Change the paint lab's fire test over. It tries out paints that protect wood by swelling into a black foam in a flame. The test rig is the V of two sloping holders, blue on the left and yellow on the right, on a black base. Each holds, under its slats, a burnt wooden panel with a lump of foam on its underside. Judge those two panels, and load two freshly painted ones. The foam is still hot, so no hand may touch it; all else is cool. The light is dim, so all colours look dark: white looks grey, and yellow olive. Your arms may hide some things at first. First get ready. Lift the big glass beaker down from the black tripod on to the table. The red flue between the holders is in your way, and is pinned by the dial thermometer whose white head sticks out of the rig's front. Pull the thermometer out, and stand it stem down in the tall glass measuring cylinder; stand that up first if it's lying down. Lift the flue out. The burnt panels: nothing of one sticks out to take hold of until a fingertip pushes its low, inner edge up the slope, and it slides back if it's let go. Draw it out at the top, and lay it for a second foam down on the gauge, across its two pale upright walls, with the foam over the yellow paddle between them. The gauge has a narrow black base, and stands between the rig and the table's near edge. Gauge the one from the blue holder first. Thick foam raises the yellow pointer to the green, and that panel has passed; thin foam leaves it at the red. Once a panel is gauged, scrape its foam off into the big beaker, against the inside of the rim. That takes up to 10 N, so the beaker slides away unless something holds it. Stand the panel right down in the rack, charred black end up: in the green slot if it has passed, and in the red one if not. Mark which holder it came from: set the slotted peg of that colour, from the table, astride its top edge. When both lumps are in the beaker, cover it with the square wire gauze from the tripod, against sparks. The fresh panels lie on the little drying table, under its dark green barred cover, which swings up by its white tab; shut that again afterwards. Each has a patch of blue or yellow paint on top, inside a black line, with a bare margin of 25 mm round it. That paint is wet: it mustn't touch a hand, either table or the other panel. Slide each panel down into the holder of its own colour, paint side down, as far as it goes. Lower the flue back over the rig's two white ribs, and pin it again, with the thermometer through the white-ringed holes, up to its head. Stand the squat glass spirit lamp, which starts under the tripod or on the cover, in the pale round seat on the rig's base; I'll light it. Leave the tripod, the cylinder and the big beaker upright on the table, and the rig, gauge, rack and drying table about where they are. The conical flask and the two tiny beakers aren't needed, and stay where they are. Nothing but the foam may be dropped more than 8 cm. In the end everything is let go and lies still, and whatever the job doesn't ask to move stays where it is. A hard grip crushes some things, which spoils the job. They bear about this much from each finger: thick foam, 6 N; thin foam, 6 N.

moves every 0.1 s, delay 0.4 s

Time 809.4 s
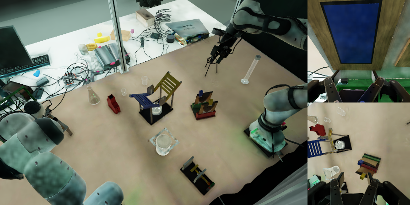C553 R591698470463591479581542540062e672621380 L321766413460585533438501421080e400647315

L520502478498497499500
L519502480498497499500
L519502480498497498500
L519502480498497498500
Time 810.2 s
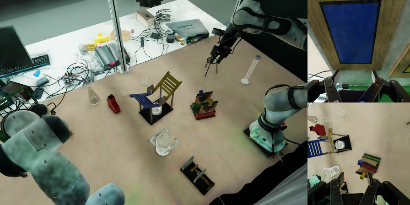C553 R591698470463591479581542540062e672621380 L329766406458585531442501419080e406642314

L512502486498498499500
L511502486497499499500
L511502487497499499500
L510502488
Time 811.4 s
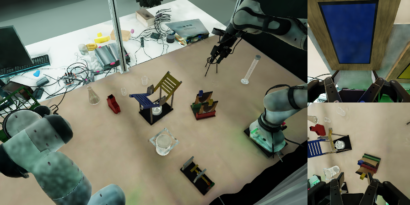C553 R591698470464591479581542540062e672621380 L333766402459586529443500418080e410639313

hold
hold
hold
hold
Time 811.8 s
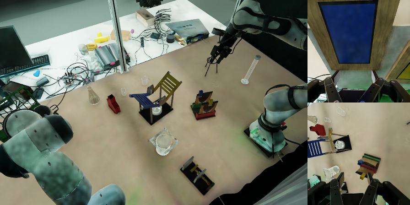C553 R591698470464591479581542540062e672621380 L334766402459586528443500418080e410638313

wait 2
L496480502
L494459503
L489446501501505503500
L483437501503509508500
L479440495503513513500
L479448490503516515500
L478459488503517514500
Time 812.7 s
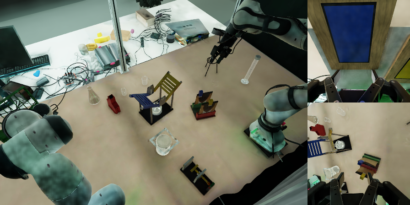C553 R591698470464591479581542540062e672621380 L334764401460588526444498417080e410637311

L475466488504516512500
L468478486504511507500
L463486485504507504500
L471488493505504502500
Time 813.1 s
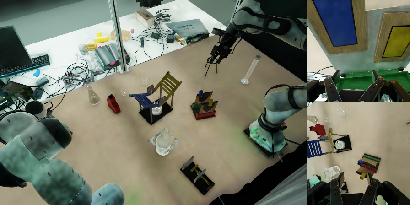C553 R591698470464591479581542540062e672621380 L328751398454584529436492423080e412633305

L470496497506501498500
L469502501506499496500
L465505501505497494500
L467502503504498497500e468515486
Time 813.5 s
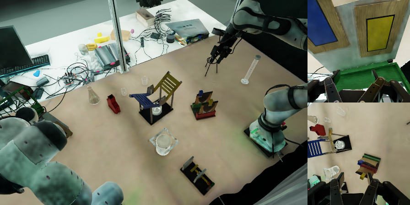C553 R591698470464591479581542540062e672621380 L319749391452582532431487429080e410632301

L466499506505498498500e468516486
L467496508505498498500
L467495508505497498500
L468494508504498499500
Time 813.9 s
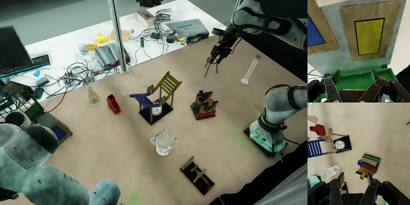C553 R591698470464591479581542540062e672621380 L313752386456585531433492427080e405634298

L471493509504498500500
L473492510504499500500e478514488
L475491510504499501500e479513487
L474490509505499501500
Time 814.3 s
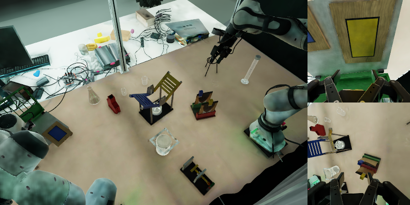C553 R591698470464591479581542540062e672621380 L308756383460587529435496424080e398637294

L472490507505498501500
L473490508505497502500
L476488510505498503500
L479486511504499503500e489508494
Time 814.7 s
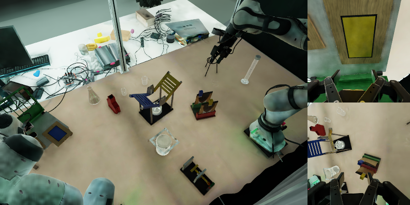C553 R591698470464591479581542540062e672621380 L306758383463588528436497423080e394639292

L481485511504500503500e491507493
L481484510504499504500
L481484509505499504500
L481485509505499504500
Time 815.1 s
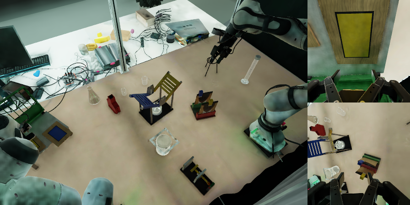C553 R591698470464591479581542540062e672621380 L304759382464589528437499422080e392641291

L484487509504499503500
L489491507504500502500
L495496505
L499500504
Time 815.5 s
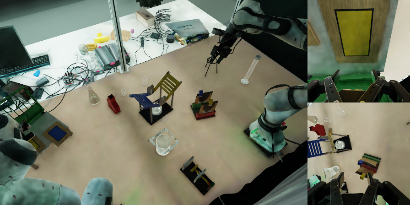C553 R591698470464591479581542540062e672621380 L302758382463589528437499422080e391642290

L501501502
L502501501
hold
hold
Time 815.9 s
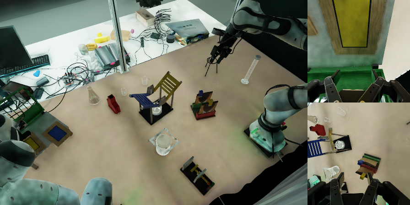C553 R592698470464591479581542540062e672621380 L298755384461587531438500422080e389643289

L501499499
L501499499
L501499499
L501499498
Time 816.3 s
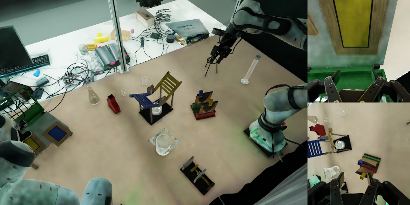C553 R592698470464591479581542540062e672621380 L299756385461587532437501422080e389643289

L501499498
L501499499
L502509498
L502518497
L502526497499501500500
L502531498
L502527500
L501521501e489512502
L499515502e491510501
L497511502
L495507502
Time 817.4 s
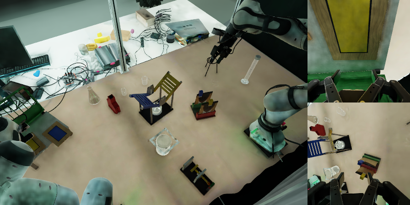C553 R592698470464591479581542540062e672621380 L299761384462587531436500423080e387645290

L495505502
L494504502
L495504502
L495503501
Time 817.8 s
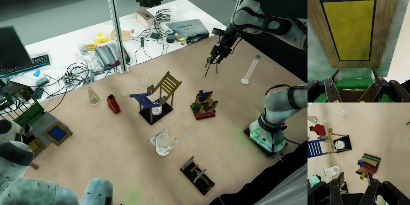C553 R592698470464591479581542540062e672621380 L301766383462587531436499423080e386647290

L495504501
L501503497
L508503492501498500500
L514502488500497500500
L521501484500497500500
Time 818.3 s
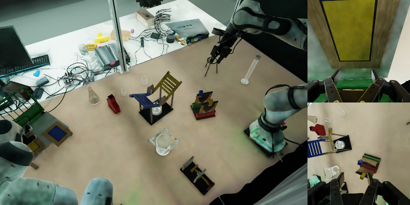C553 R592698470464591479581542540062e672621380 L300766384462587531436500423080e385647290

L527501479498496500500
L532502475497496499500
L534502474497495498500
L533502474497495498500
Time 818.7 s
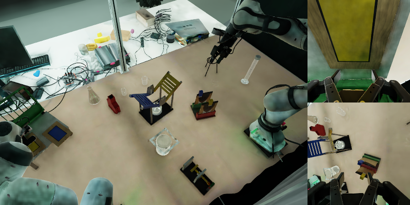C553 R592698470464591479581542540062e672621380 L300766383461586533437501422080e385647291

L530502475497496498500
L525502479497497498500
L522502481497497498500
L521502482497497499500
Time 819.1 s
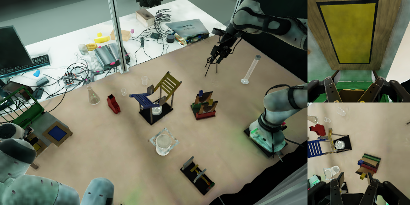C553 R592698470464591479581542540062e672621380 L304766380459585533439501421080e388645291

L521502482497497499500
L522502482497497499500
L522502482497498498500
L520502484498498498500
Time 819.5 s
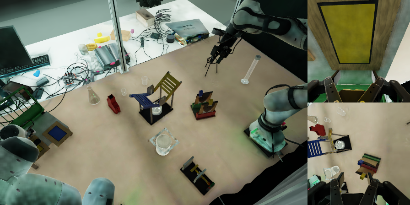C553 R592698470464591479581542540062e672621380 L307766378459585531441501419080e391642292

L517501485498498498500
L515501487
L514502488
L514502489
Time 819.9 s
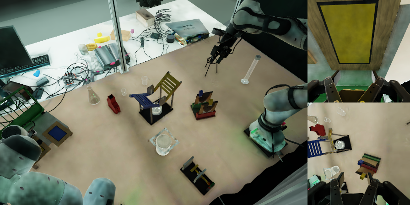C553 R592698470464591479581542540062e672621380 L309766376458586530442501418080e393640292

L513502489
L512502490
L509502492
L506501495
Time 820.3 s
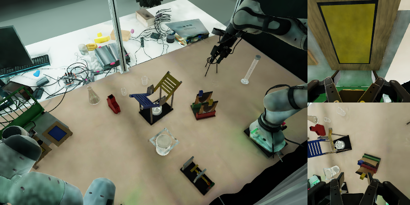C553 R592698470464591479581542540062e672621380 L310766375458586530443501418080e394640292

L502501498
hold
L498501501
L498501501
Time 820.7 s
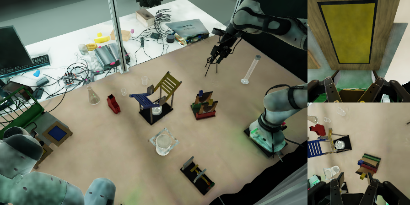C553 R592698470464591479581542540062e672621380 L313766373459586529443501418080e395638292

L498501501
L498501501
L498501501
L497501501
L497501501
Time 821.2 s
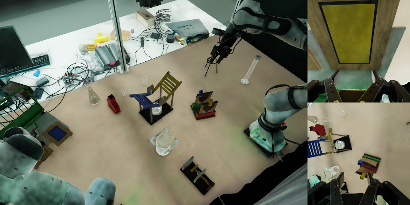C553 R592698470464591479581542540062e672621380 L314766372459587529443500418080e396638292

L498501501
L496478502
L494454504
L498444500501495503460
L503441492502488506460
L513449485503482507463
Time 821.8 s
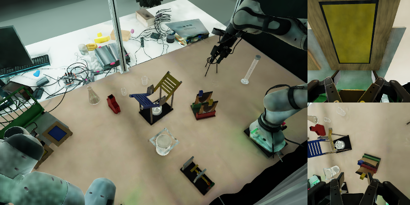C553 R592698470464591479581542540062e672621380 L314767372459587528444500417080e397637292

L522457483504477507474
L524461481504475507484
L524462480504473508495
L523462480505473508500
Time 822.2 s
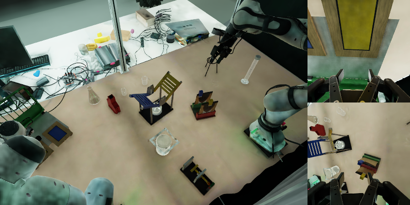C553 R592698470464591479581542540062e672621380 L313756373457587526450501413061e401633289

L522462480505473509500
L522463479506473509500
L521464479506474509500
L522464480506474509500
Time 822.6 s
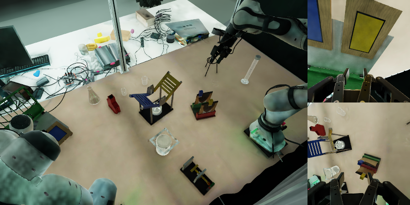C553 R592698470464591479581542540062e672621380 L319748369448584516474502404040e413627290

L522465481506474508500
L523466483506474508500
L524468484506474508500
L524471485507476508500
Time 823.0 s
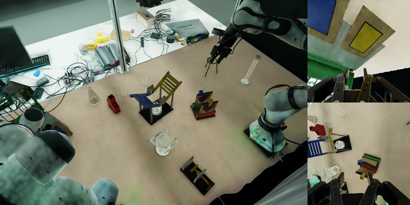C553 R592698470464591479581542540062e672621380 L325741363440580503502505400040e425623288

L524474486508477508500
L522478486510478509500
L521481487511479509500
L520485488512481510500
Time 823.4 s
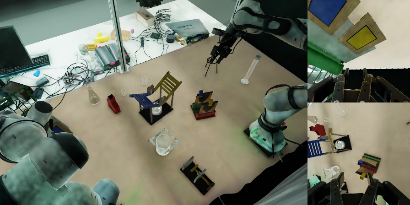C553 R592698470464591479581542540062e672621380 L331733358436576489528510405040e434620286

L520488490513482510500
L520492491514483511500
L520495492515485512500
L519498494517487513500
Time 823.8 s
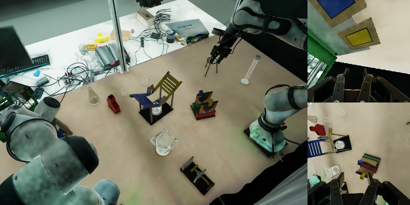C553 R592698470464591479581542540062e672621380 L337729354435573480549520415040e440620284

L517500495518489514500
L515504496519491515500
L514508499521493515500
L514513501522496515500
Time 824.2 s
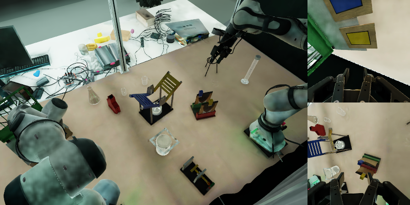C553 R592698470464591479581542540062e672621380 L343729351433571477561534429040e445619283

L514517502523497516500
L514521502524498516500
L515524503525499516500e498500505
L515527505525500516500e490501508
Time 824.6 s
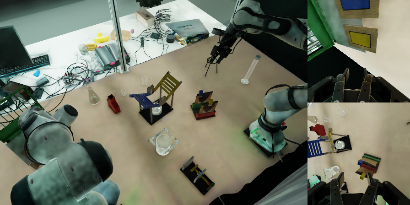C553 R592698470464591479581542540062e672621380 L347732348427565479564553444040e449619281

L515530506525500515500
L512522508518501510500
L512522511517501509500
L510520511516501509500
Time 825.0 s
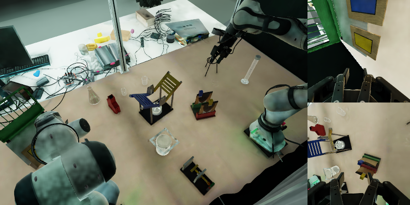C553 R592698470464591479581542540062e672621380 L351739347417555489554574461040e450619282

L509520511515501509500
L509518511511502506500
L509517511510502504500
L507515511510502504500
